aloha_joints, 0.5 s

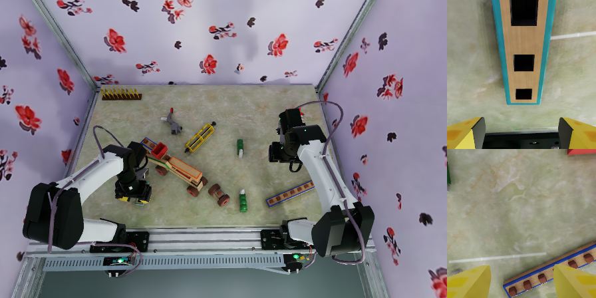R joints 8 75 67 -68 3 10, 257 -278 160, 24 -3 -97, -5 -100 2, 48. L joints -16 81 46 -70 3 -9, 143 256 48, -26 2 -96, -11 -99 1, 57. Camera -121 -44 912, 48 -3 -88, -2 -100 2
[-0.271, 1.409, 0.797, -1.218, 0.050, -0.155, 0.61, 0.134, 1.307, 1.164, -1.188, 0.059, 0.176, 0.52]

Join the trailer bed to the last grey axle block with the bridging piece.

[-0.280, 1.455, 0.735, -1.110, 0.051, -0.163, 0.62, 0.134, 1.307, 1.164, -1.188, 0.059, 0.176, 0.51]
